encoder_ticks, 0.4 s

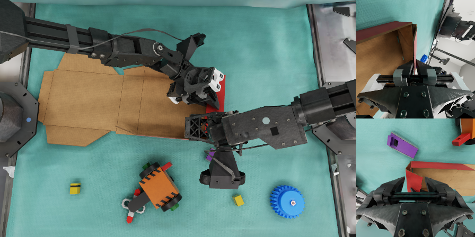R joints 11 13 19 -11 60 -72, -35 -92 83, 17 1 -99, 4 100 1, 65. L joints 14 29 11 -85 33 6, 29 -97 78, -37 -72 -59, -3 -62 78, 3. Camera -140 10 680, 21 -2 -98, -1 -100 2
2171,2196,2262,1928,2732,1234,65,2206,2383,2176,1083,2419,2121,3

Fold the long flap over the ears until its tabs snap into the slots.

2158,2247,2281,1920,2671,1242,66,2209,2393,2172,1090,2418,2112,0
